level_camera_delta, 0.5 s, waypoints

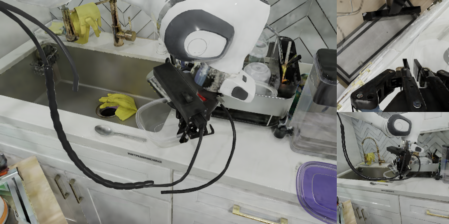R 35 467 426, -29 96 -2, -44 -11 89, 14. Camera 813, 0 67 74, 100 0 0

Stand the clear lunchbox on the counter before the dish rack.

R560536505501498504486
